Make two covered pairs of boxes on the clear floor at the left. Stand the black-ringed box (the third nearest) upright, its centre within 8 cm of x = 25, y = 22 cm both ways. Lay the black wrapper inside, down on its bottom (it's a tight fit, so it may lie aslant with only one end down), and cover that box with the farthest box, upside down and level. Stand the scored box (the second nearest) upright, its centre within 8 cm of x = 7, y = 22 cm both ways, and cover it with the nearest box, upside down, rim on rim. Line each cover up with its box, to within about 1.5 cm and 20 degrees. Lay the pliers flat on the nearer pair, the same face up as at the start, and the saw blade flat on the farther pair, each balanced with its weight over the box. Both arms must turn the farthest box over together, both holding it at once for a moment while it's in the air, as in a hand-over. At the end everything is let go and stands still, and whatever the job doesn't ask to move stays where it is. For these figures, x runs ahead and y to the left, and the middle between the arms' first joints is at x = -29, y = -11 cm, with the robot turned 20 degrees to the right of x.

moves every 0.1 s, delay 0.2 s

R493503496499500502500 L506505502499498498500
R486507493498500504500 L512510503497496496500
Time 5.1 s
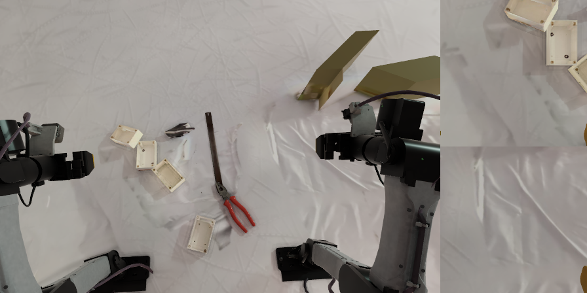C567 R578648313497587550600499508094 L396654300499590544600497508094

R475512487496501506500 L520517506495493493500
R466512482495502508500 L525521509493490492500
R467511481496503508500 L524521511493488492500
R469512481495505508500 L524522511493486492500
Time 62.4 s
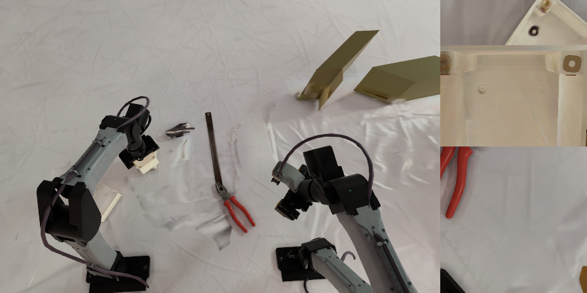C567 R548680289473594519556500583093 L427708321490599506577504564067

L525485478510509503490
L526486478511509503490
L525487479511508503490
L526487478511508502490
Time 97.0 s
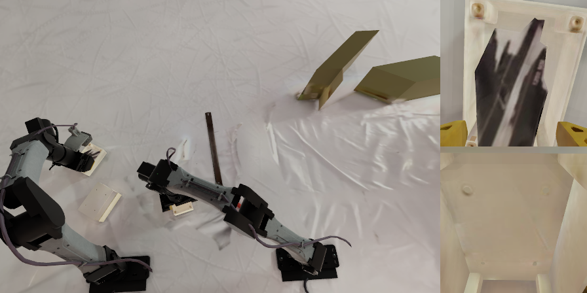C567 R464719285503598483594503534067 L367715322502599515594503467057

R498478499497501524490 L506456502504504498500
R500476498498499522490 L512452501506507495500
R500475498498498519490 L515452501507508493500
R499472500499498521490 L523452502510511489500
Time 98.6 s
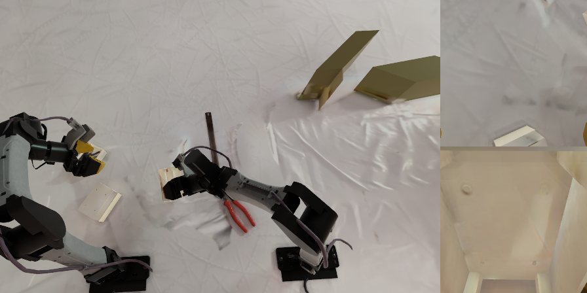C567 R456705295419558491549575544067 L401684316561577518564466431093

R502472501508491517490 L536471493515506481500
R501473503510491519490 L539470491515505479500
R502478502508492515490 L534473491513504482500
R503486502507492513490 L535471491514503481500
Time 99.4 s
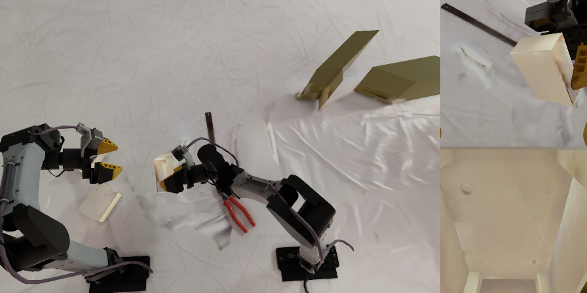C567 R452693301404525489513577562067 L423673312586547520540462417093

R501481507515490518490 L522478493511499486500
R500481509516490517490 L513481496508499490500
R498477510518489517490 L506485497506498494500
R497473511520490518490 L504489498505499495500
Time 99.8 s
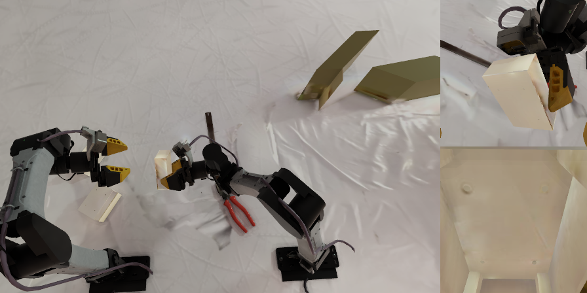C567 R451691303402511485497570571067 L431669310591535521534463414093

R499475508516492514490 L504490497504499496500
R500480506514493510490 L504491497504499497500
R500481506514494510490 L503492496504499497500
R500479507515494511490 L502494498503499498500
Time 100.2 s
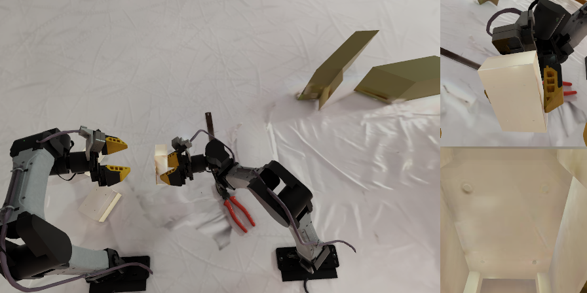C567 R449688307402498478481557580067 L431667310592532523534464413093

R501481507513495509490 L501498500
R502482507513496508490
R502481507514496509490
R501481508514496509490
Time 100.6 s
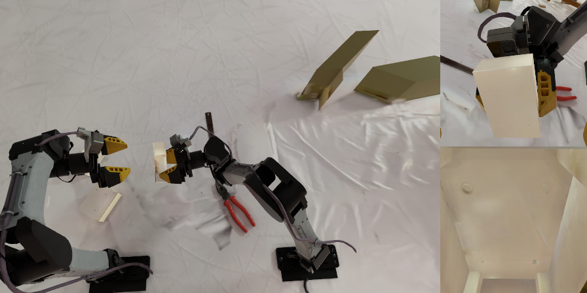C567 R448685308404493473473547584067 L432665310593529525534466412093

R502484507510497507490
R503487505507499504490
R503487503505499503490
R503487503505500503490
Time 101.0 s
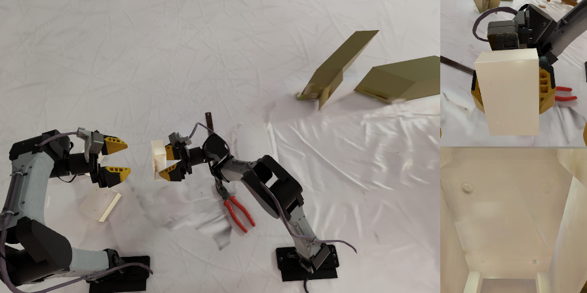C567 R447683310406489469467538586067 L432665310593529525534466412093

R503487503505500503490
R503487504505500503490
R502487504504500503490
R502488502504500503490
R501491500502500502490
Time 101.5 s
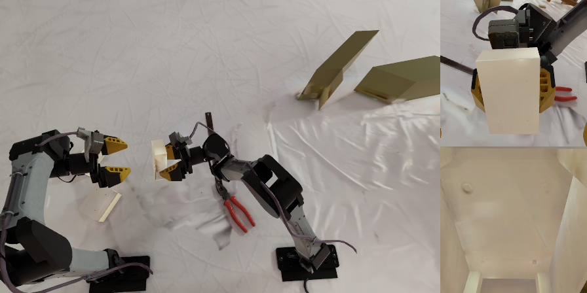C567 R447683310406489468466537587067 L432665310593529525534466412093

R501493499
R501493499
R501494499
R500494499
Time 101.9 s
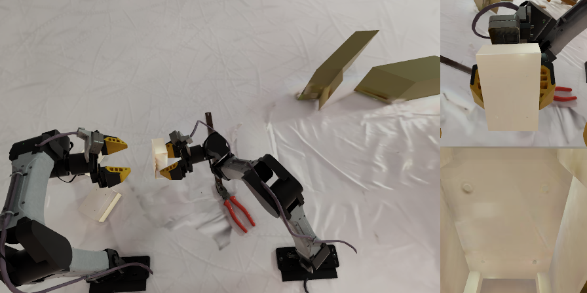C567 R448682311406488468466535587067 L432665310593529525534466412093

R500494500
R500495500
R500495500
R500497500
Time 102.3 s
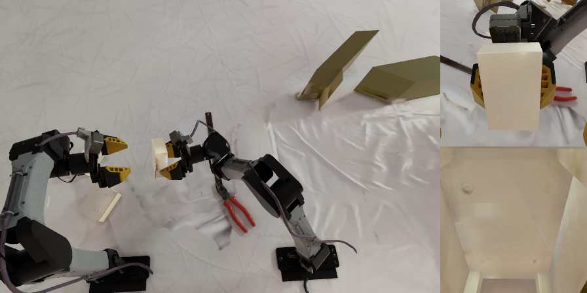C567 R448681310406488468466534588067 L432665310593529525534466412093

hold
hold
hold
L504502500
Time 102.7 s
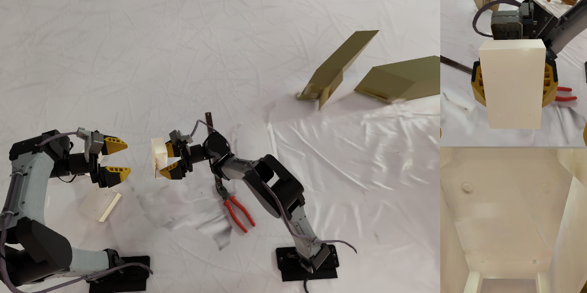C567 R448680310406488468465533588067 L432665310593529525534466412093

L507504501499501501500
L516506502
L521509504496500500500
L525509503493499498500
L525509502489498497500
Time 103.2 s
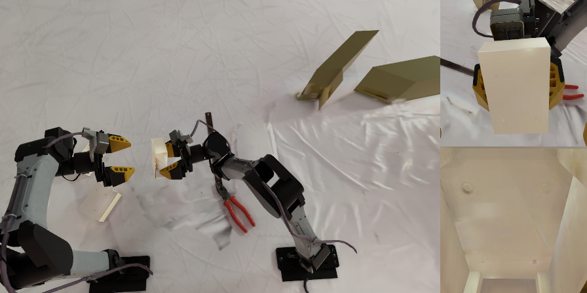C567 R448680310406488468465533588067 L435667311592530525533473410093

L525510502487498496500
L523510502487497496500
L517508501487497497500
L514507500487497498500
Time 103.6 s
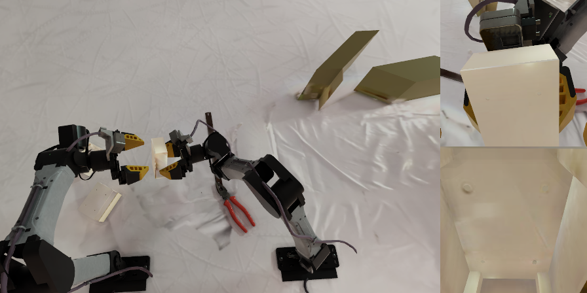C567 R448680310406488468465534588067 L444670314593529524532476408093

L512506502490498498500
L511506502493498499500
L509506501494498499500
L505504501494498500500
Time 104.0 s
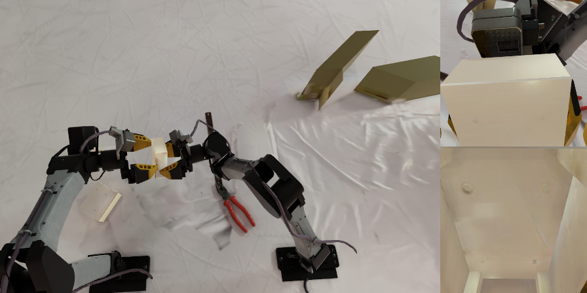C567 R448680310406488468465534588067 L449672314593529523532469410093

L505504501495498500500
L506504503497498500500
L507504502497499500500
L506504501496499500500
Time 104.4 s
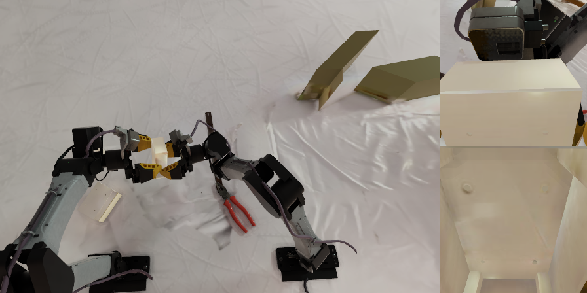C567 R448680310406488468465534588067 L452672315593528524533467411093

L503503501497499500500
L501503501
L500503501
L500502501
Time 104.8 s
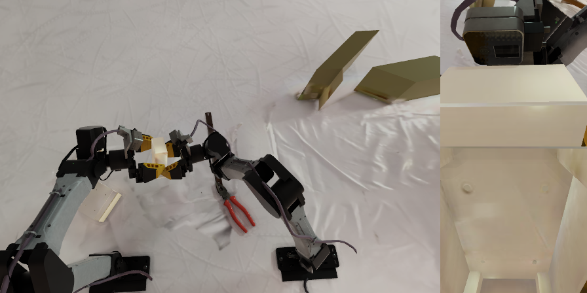C567 R448680310406488468465534588067 L454673315593528523532465412093

hold
hold
hold
L500501501500500500460
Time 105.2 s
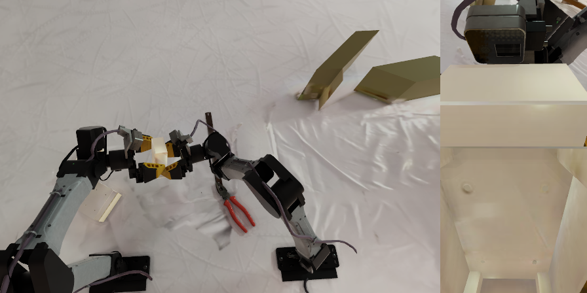C567 R448680310406488468465534588067 L454673315593529523533465412093

L500501501500500500460
L500501500500500500474
L500501500499500500480
L500501500499500500480
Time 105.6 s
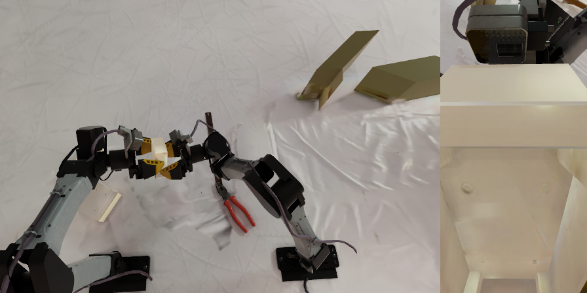C567 R448680310406488468465534588067 L454673315593529524533465412068

L500501500500500500480
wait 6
R500500500500500500527
R500500500500500500527
R500500500500500500519
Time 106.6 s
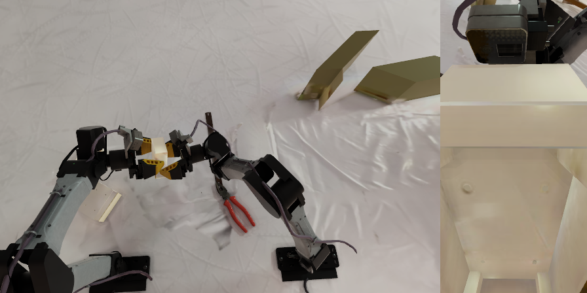C567 R448680310406488468465534588070 L454674315593529524533465413067

L500498501
L500497501
L500497501
R508502502 L500497501
R516503505 L500498501
R531505506499503498500 L497497500
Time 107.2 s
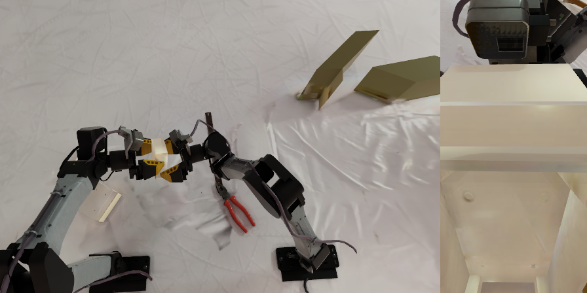C567 R448680311406487468466533588093 L454674315593529524534464413067

R542510505497506496500 L493495499
R542509501497506496500 L491494499
R541507496498511495500 L480491501502499502490
R542507493498515494500 L469490504503497505490
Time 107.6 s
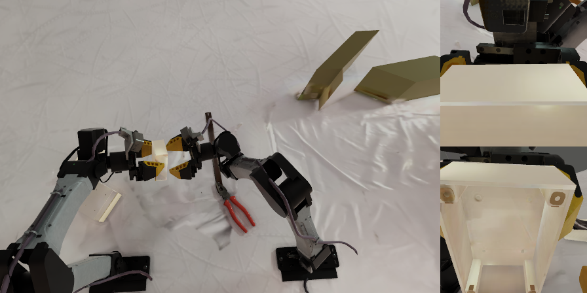C567 R457679314404487474471533590093 L453675313593530522533461414067

R532505494500513496500 L473491507507498504490
R531504498501516496500 L469496511508497509490
R534509499499518493500 L463502511503494514490
R530510499499516494500 L465503512503494514490
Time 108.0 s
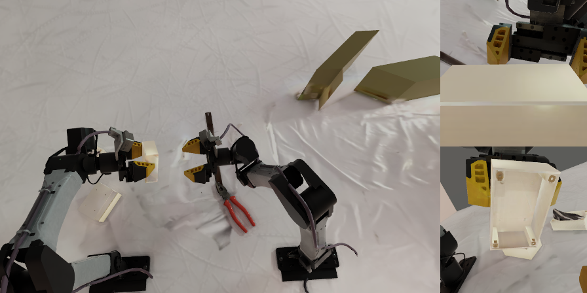C567 R468678312402491485482536592093 L447674312591534524537458417067

R533505500502518494500 L463507514502493517490
R537510499500520491500 L460511513498492519490
R531511499499516492500 L466509512498493516490
R533507500502517492500 L463510512497493517490
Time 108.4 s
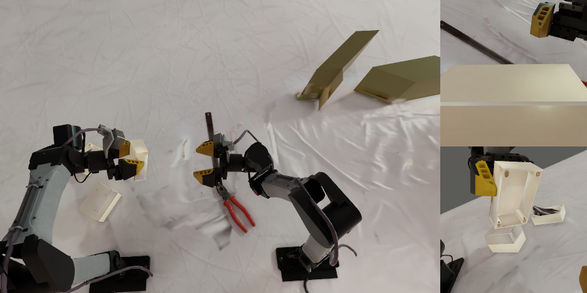C567 R479678311400498504503539592093 L436676314584546529548461421067

R537512498499518490500 L459511511495493518490
R532513497499515491500 L464510510496494515490
R532508499501516491500 L461511510495494517490
R536514498498517488500 L458512509493493519490
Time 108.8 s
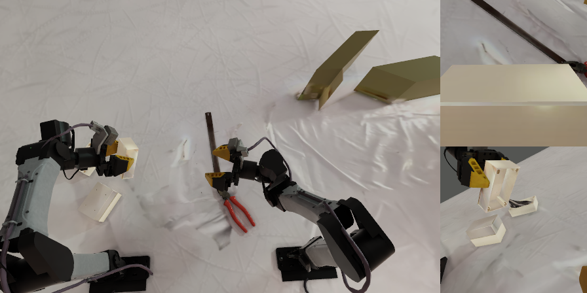C567 R490677310403506522522539590093 L425679317573560532560466428067

R532515498499514490500 L464509508494494516490
R532510499501514490500 L461511508493494517490
R535516498497515488500 L457512508491493518490
R530516497497512489500 L461510508493494515490
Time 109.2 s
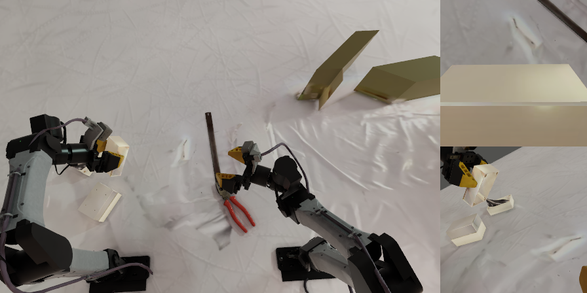C567 R501675309408514537539536585093 L414682319561573531569471434067

R530511498499512489500 L458511507491494517490
R533516497496512487500 L456511506489493518490
R527512499498510489500 L461510506491494516490
R529506500499510489500 L458511505490494517490
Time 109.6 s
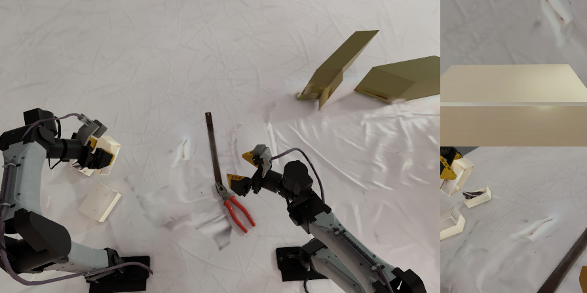C567 R511677307416526548554535576093 L404685322548584527576476440067

R533508500497511487500 L454511505488493518490
R527502502499509490500 L459510505490494515490
R528494503501509489500 L456511504489494516490
R534498500497510486500 L453511503487494518490
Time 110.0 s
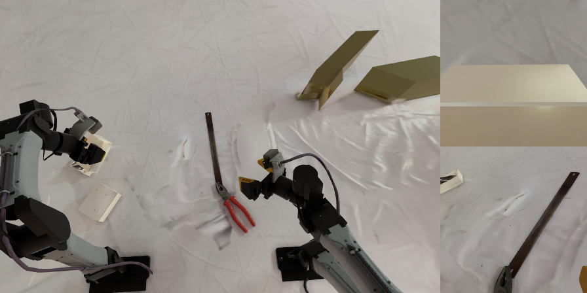C567 R522680305427539556568531567093 L393688324533592520582483445067

R529499500498508488500 L459509504490494516490
R530496502498507488500 L457514503489494517490
R533499500495507486500 L455516501487494517490
R530500500496506488500 L457515502488495515490
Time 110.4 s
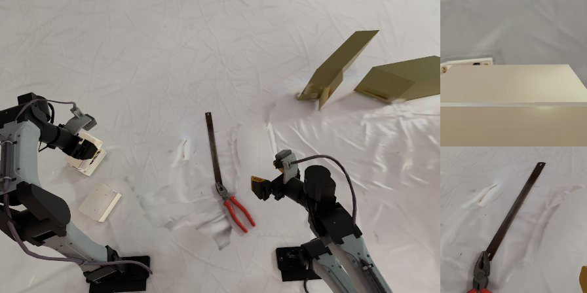C567 R532678304439549562578525557093 L382692326519597512586489449067

R532498500496506487500 L464522499490495512490
R536500497493506485500 L472526497493496510490
R530499499494504487500 L479521497495497508490
R531499501493503487500 L485517494495497505490
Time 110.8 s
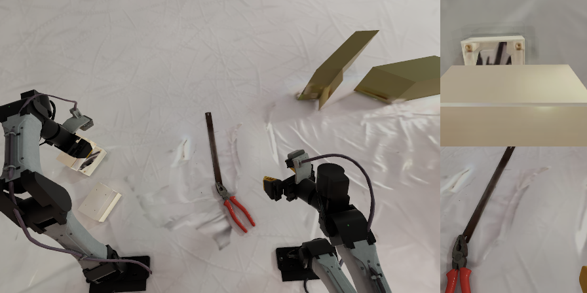C567 R544677302453562563586519547093 L373697328507600502588494453067

R536503499489503486500 L489513492494498503490
R531503499491501488500 L491511492495498502490
R532502500491500488500 L491509493496498502490
R535502497488499488500 L492509493496498502490
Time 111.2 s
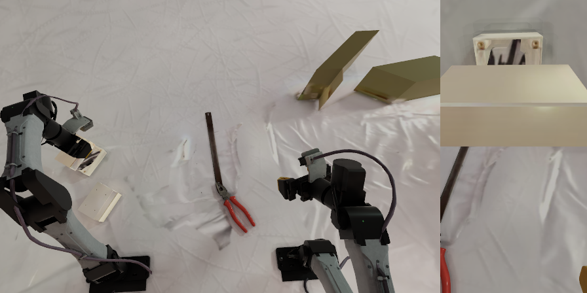C567 R556676300468574560592511537093 L371700328503600501588498453067

R531502499489499490500 L492509493496498502490
R529502499489498491500 L493508495497498501490
R527502498489497492500 L495505497
R526502499489497493500 L498502498
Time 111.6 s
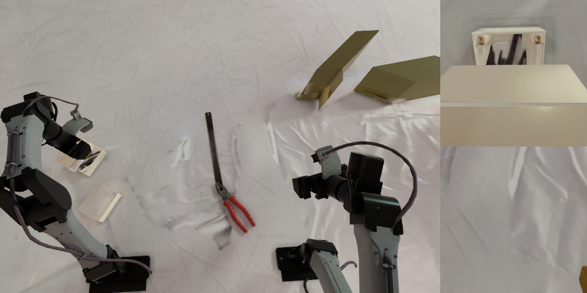C567 R566675299478583552595505532093 L370700327503600500589498454067

R522503499491497494500 L500500499
R514504500493496496500 L500500500
R511504499494497497500
R510503499494497498500
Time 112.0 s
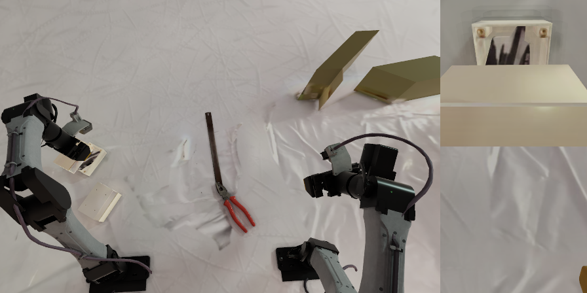C567 R576675298486590541595501530093 L368702326502600497589497455067

R510504499494498499500
R510504500494498499500
R508504500494498500500
R508504500494498500500
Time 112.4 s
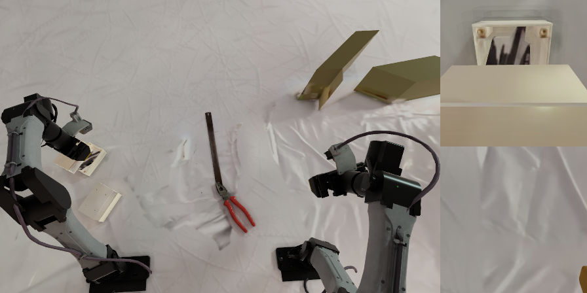C567 R579675297489592537595499531093 L368702326502600498589497455067

R508504499494498500500
R505505500495498501500
R502505500496498501500
R500505501497498502500
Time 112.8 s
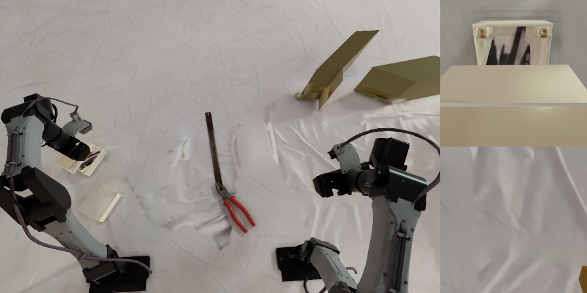C567 R582674297491594534595498531093 L368702326502600498589497455067

R500504500497498502500
R499504501497498502500
R499505501497498502500
R498504501498499502500
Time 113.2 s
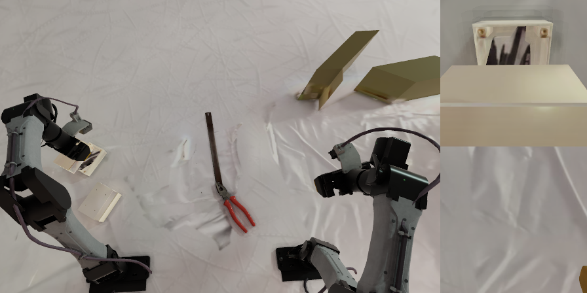C567 R583674297491594533595498531093 L368702326502600498589497455067

R498502500
R498501500
hold
hold
